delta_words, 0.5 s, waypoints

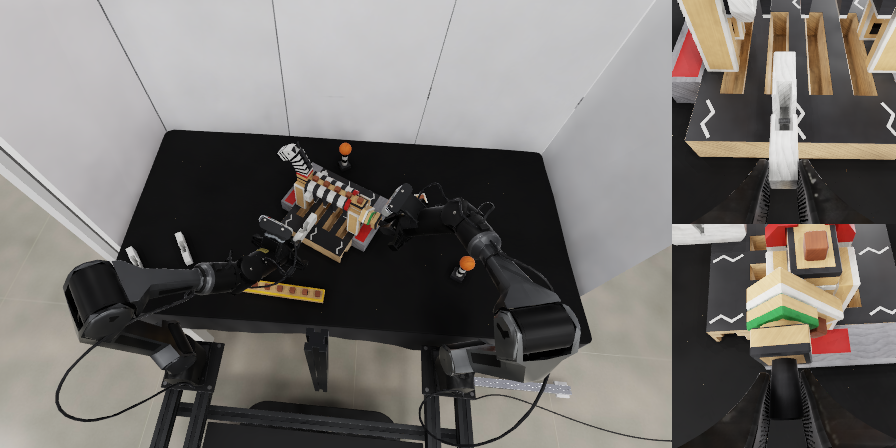R 135 779 442, -54 77 34, 54 1 84, 17. L -90 835 425, 39 64 66, 86 -1 -50, 15. Camera 922, 2 87 50, 100 -2 0

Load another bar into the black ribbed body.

R right 0 tipaway 0 close 17 L right 35 up 3 away 58 tipaway 1 ccw 1 close 15
